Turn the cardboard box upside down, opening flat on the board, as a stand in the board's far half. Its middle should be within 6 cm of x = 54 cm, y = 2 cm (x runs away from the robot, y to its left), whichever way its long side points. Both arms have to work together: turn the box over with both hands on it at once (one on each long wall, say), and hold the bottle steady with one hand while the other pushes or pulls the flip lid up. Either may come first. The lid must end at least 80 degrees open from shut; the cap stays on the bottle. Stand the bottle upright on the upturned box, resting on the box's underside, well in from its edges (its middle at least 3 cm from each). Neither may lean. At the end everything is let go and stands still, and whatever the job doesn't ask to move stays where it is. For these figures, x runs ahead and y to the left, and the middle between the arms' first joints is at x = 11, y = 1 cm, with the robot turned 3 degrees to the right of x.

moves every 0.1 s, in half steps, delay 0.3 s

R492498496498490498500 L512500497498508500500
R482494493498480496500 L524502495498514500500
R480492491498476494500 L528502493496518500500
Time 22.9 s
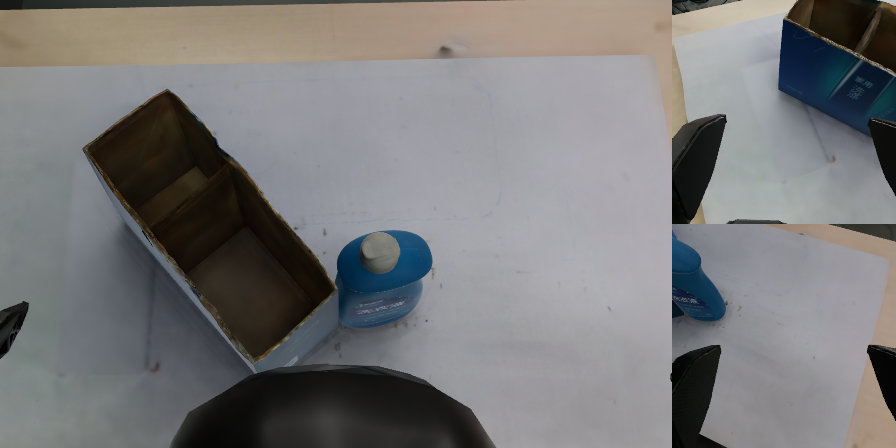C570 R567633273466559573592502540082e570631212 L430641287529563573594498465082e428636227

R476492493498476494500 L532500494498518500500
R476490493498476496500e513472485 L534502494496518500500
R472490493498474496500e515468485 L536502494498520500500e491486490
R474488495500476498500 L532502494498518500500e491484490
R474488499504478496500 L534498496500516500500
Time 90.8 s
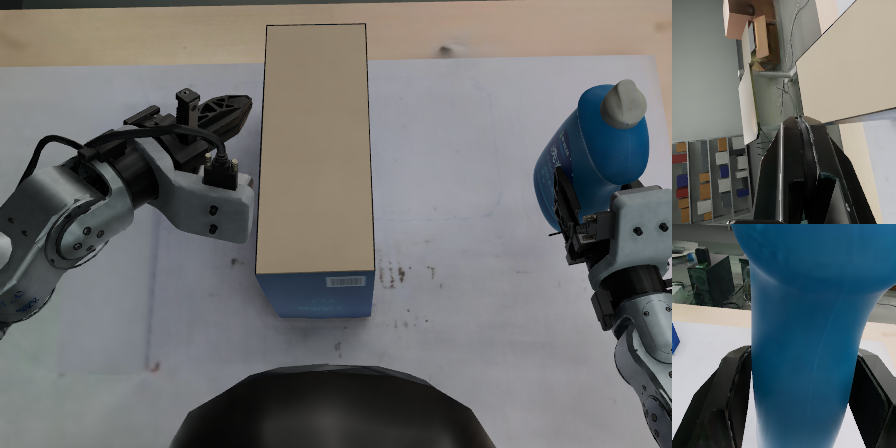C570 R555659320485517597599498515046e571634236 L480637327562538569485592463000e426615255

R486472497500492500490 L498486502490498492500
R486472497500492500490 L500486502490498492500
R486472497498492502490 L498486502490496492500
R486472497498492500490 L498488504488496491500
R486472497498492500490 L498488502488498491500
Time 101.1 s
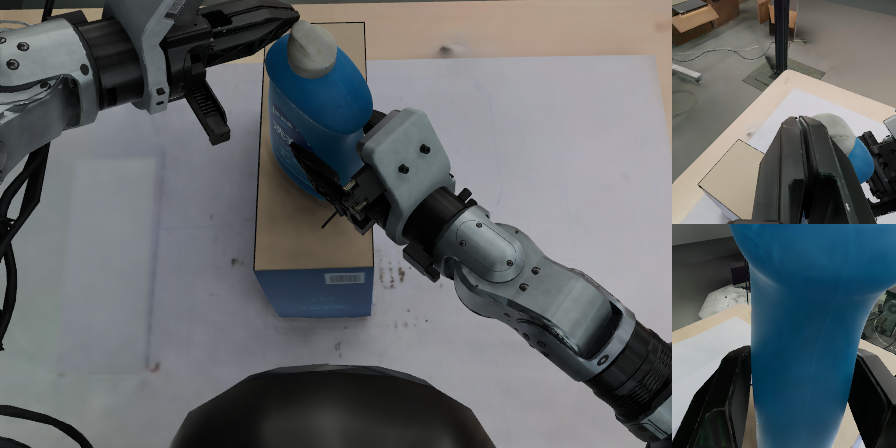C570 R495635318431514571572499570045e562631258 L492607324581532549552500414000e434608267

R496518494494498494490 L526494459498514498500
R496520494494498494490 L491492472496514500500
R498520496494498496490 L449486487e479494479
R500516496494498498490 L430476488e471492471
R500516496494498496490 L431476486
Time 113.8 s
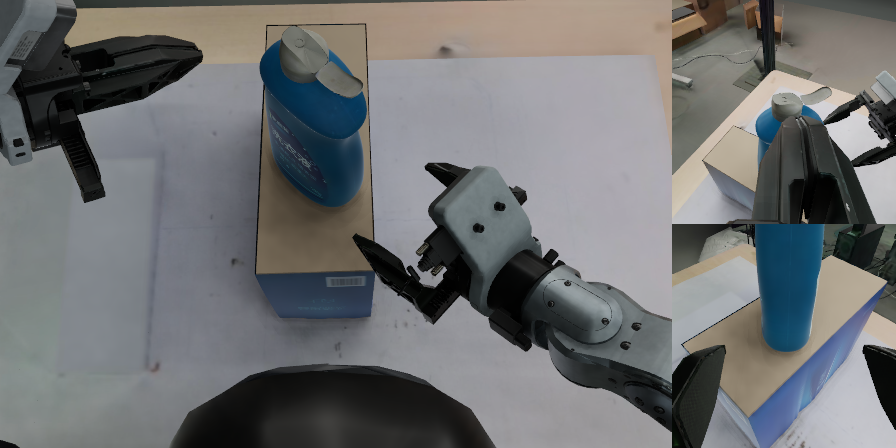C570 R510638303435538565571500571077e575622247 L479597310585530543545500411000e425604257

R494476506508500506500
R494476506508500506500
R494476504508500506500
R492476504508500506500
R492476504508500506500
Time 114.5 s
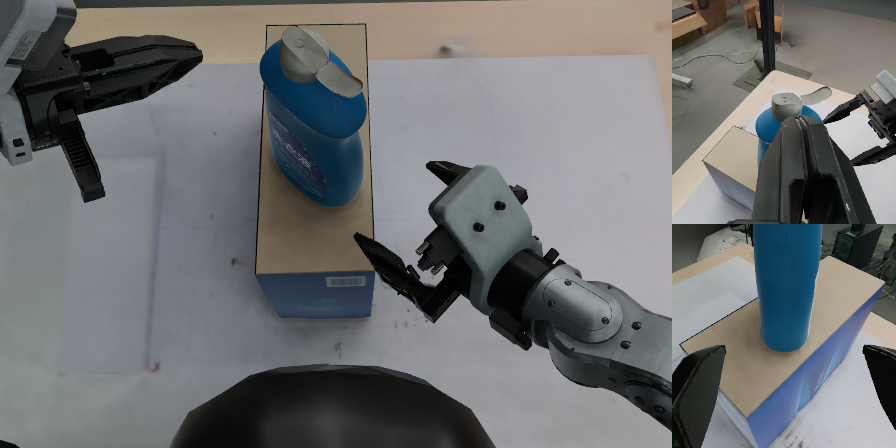C570 R510638303435538566571499570077e575622247 L479597310585530543545500411000e425604257

done
